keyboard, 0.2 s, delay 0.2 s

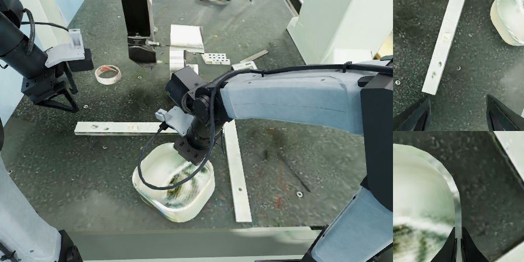R 6 492 333, -18 97 18, 59 -4 81, 5. L -256 366 388, 35 93 11, 33 -2 -94, 60. Camera 553, 3 77 64, 100 -4 0

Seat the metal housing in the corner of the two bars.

R> d16 r1 e8 x5
